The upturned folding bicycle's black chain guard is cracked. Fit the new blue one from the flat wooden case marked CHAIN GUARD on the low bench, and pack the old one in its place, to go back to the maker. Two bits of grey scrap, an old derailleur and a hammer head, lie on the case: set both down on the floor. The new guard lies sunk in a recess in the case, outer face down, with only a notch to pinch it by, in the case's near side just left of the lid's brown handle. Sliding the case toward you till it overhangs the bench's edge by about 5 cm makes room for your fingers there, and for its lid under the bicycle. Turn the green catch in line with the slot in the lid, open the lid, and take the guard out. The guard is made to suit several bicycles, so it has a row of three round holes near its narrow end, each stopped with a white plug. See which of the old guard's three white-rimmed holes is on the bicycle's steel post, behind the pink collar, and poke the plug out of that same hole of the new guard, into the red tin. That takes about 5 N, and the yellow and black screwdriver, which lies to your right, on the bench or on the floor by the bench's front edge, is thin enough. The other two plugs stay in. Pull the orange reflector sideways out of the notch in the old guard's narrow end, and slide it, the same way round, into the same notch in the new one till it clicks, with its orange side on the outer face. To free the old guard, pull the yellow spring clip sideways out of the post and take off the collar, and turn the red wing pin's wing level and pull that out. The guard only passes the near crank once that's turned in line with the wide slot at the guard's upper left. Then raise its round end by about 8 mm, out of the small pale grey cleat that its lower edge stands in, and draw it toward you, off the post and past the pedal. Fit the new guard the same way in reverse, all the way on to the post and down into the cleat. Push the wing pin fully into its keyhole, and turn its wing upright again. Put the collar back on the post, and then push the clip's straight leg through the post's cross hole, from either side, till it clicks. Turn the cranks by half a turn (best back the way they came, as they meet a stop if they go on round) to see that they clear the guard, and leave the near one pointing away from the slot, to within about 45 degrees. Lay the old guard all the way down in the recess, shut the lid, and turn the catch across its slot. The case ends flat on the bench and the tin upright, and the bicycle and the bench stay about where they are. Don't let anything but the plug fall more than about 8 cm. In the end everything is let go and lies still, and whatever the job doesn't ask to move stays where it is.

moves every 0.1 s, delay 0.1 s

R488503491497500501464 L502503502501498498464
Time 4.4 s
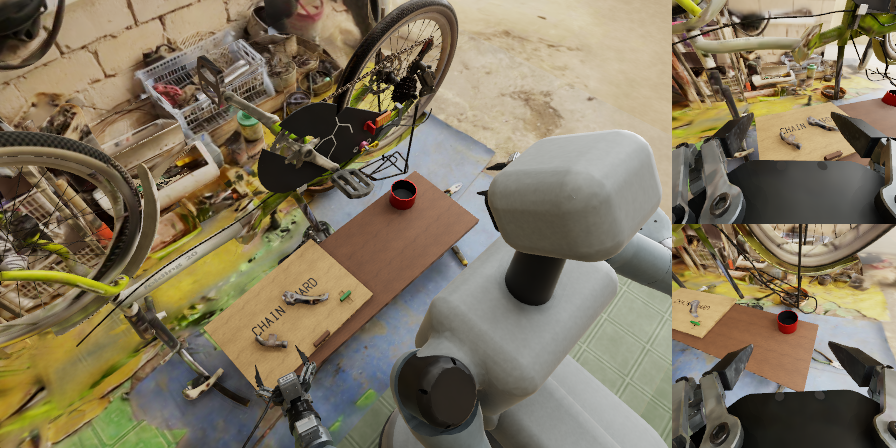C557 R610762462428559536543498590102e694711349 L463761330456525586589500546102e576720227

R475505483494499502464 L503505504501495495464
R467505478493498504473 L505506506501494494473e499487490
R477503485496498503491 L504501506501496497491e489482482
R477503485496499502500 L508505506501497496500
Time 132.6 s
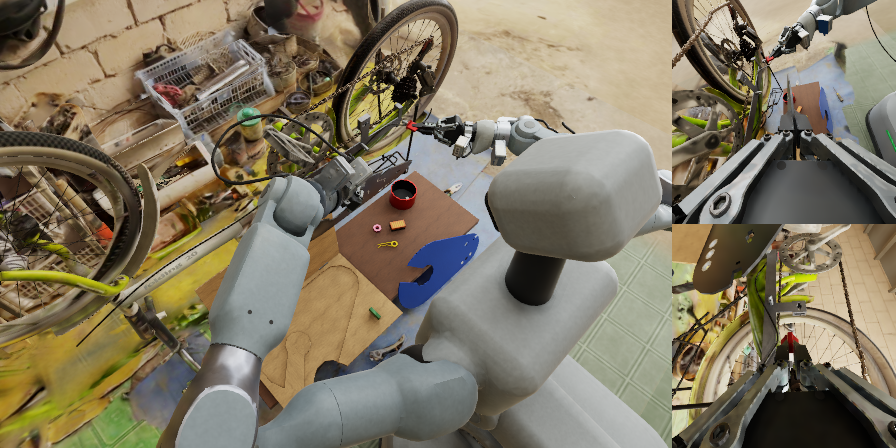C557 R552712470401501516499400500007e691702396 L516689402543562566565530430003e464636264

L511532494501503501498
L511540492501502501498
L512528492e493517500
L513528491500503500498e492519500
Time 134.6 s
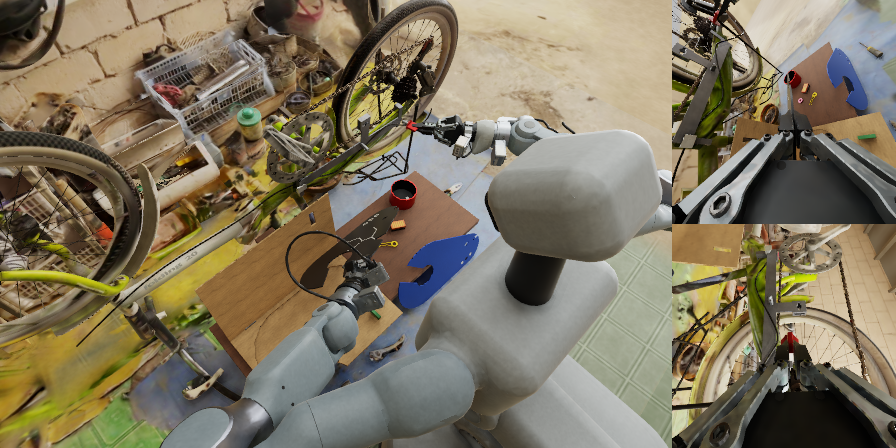C557 R552712470401501516499400500007e691702396 L522746388528549583550566444003e457666259

L512525481507502505498
L513535475506501505498
L510527481503501503498
L510527480502501503498e500517502
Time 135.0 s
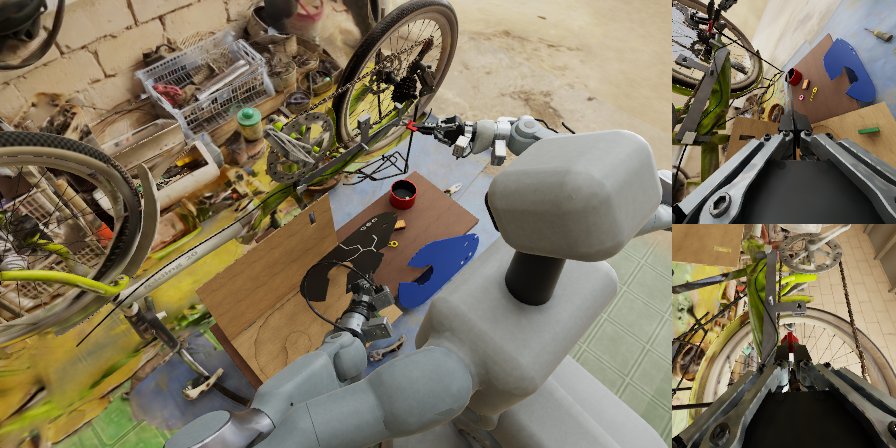C557 R552712470401501516499400500007e691702396 L524756381524542588543576452003e456673260

L507525480507501506498e499522503
L507533475507501506498
L507525482503501503498
L505525482503501504498
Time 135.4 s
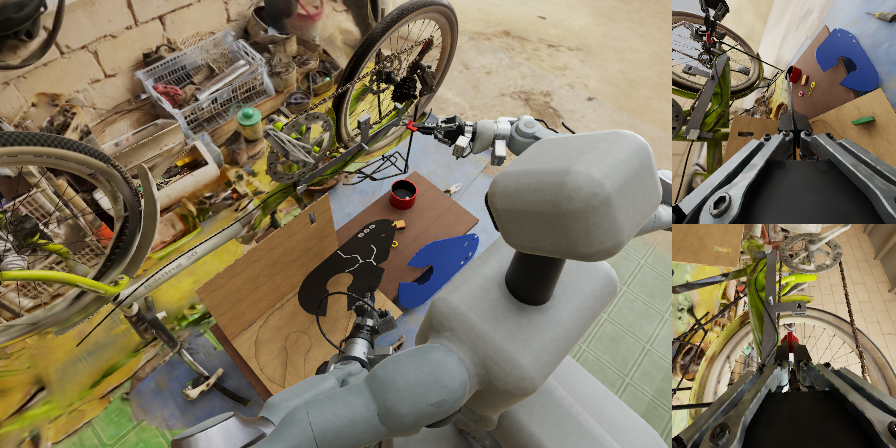C557 R552712470401501516499400500007e691702396 L525765374520534592536585460003e456680262

L503524481508501507498
L502534475507501507498
L503525482503501504498e503520502
L499522484503501504498e504517499
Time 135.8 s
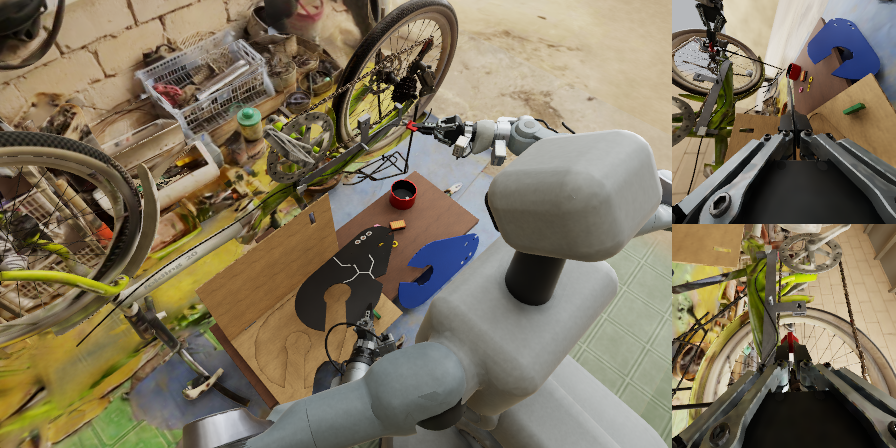C557 R552712470401501516499400500007e691702396 L524774366518526595527591470003e456689266

L495521483507501506498
L493531477507501507498
L496524484504501504498
L493522485503501504498
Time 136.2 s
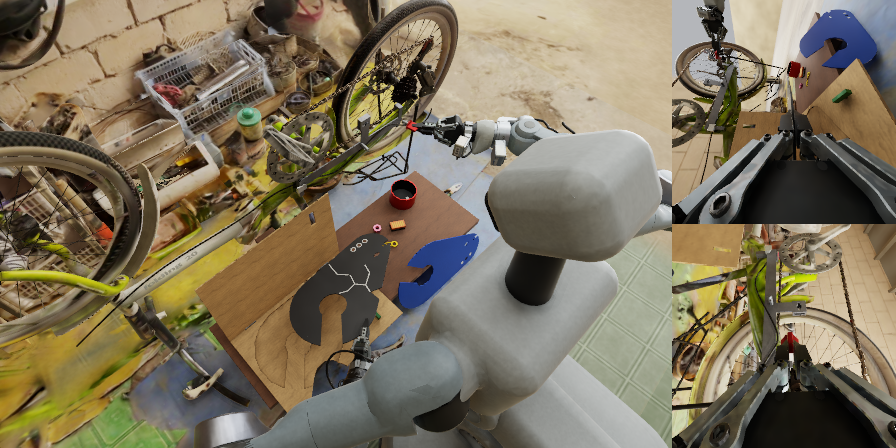C557 R552712470401501516499400500007e691702396 L521783359517518597519596479003e457697267

L488520484506501505498
L485527479505501506498
L490522485503501504498e508515492
L488519487503502503498e509513488
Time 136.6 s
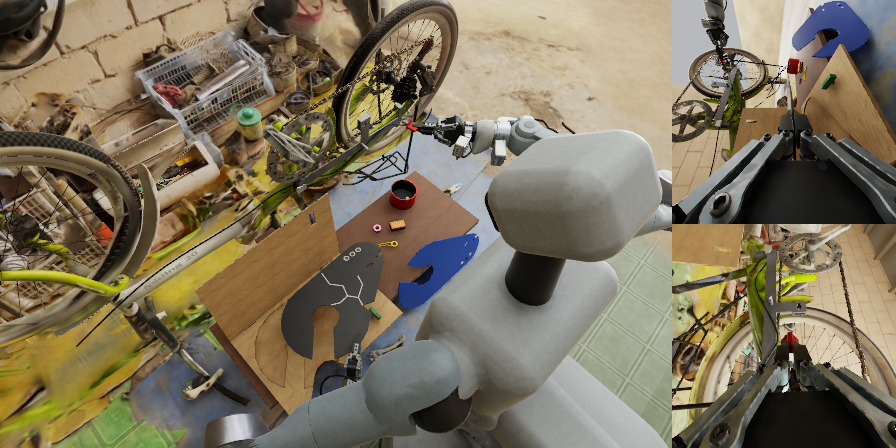C557 R552712470401501516499400500007e691702396 L516790351517511598511598487003e459703267

L481520485504501503498
L476524482504500505498
L486519488502501503498
L486519489502501503498e510514490
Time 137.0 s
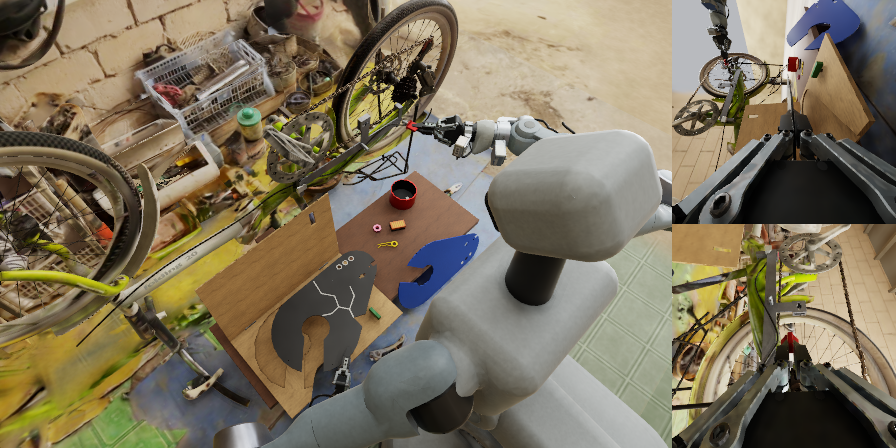C557 R552712470401501516499400500007e691702396 L509797344519506598506600493003e463709265

L482521488504501503498e514519488
L476525485504500504498
L483520490502500503498
L488520497
